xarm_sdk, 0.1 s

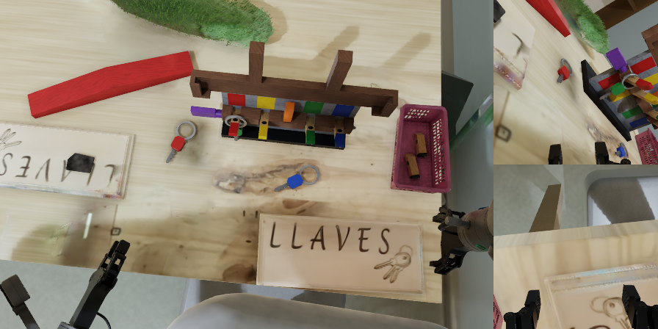R 268 -257 55, 1 2 -100, -100 1 -1, 70. L 164 279 63, 96 -20 -17, 4 -50 87, 29. Camera 130 53 841, 27 5 -96, 17 -99 0
right.set_servo_cartesian([267.6, -257.3, 55.5, -179.5, 1.3, -90.5])
right.set_gripper_position(827)
left.set_servo_cartesian([164.2, 278.7, 62.6, 100.9, -28.1, 72.8])
left.set_gripper_position(342)

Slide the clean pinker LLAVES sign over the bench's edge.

right.set_servo_cartesian([256.2, -278.2, 48.2, -180.1, -0.7, -88.5])
right.set_gripper_position(845)
left.set_servo_cartesian([149.0, 276.2, 58.9, 100.5, -25.3, 77.1])
left.set_gripper_position(350)
